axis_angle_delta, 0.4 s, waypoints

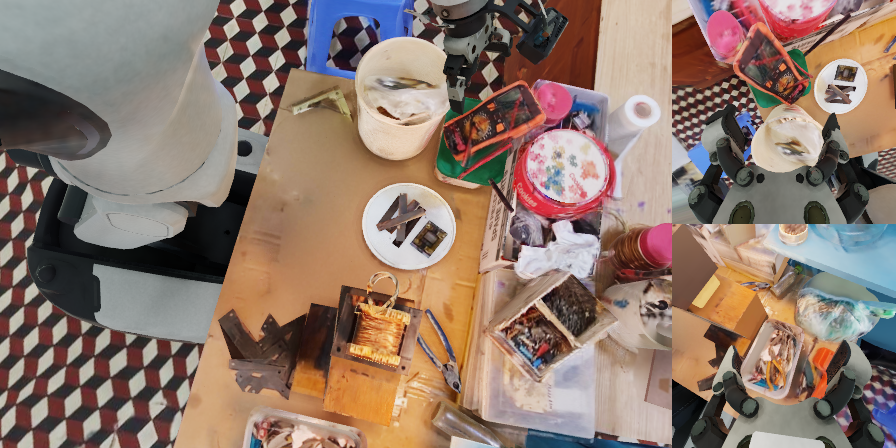R 257 -449 222, 76 31 -57, 38 -93 0, 121. L 409 200 236, 43 -16 -89, -37 -93 -1, 108. Camera 256 -229 848, -4 25 -97, 99 17 0

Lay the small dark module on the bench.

left position: -3.0 -12.3 -3.0; rotation: 0.22 0.54 -0.81 7.7; gripper: 9.7
